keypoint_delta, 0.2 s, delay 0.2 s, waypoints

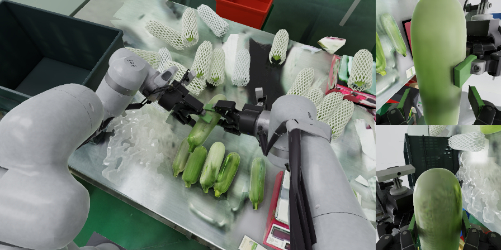R 75 676 407, -81 38 45, 33 92 -19, 66. L 54 673 365, 79 37 -48, 32 -93 -19, 88. Camera 1032, 0 88 48, 100 0 0

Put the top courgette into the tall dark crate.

R500499501513538491487464505 L509505494499505502501496501
